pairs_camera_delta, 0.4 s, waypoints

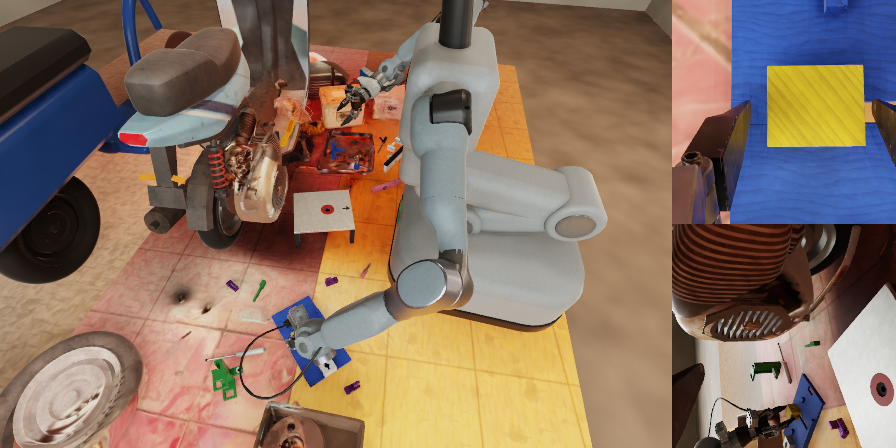R 12 -424 1356, -71 70 -9, 17 29 94, 101. L -120 367 1101, -24 29 93, 85 -41 34, 60. Camera 1126, 0 -65 -76

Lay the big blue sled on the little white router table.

R: position x=+0 y=+0 z=+0 rotation rx=+0.0 ry=+0.1 rz=+0.0 | L: position x=-1 y=+0 z=+4 rotation rx=+0.1 ry=+0.0 rz=+0.0 grip=-2
